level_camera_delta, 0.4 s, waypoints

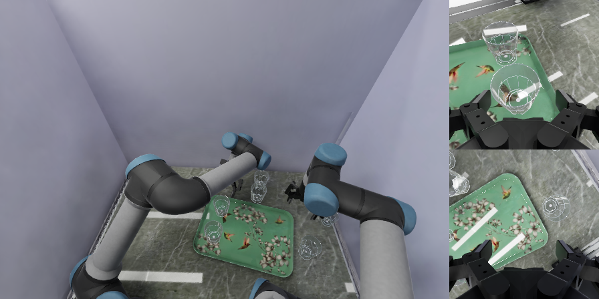R 289 678 370, -1 100 -3, 73 -1 -69, 85. L 3 855 556, -37 69 -62, -85 1 52, 85. Camera 980, 1 71 71, 100 -1 0

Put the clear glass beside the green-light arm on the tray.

R500500500 L361402498527498474501
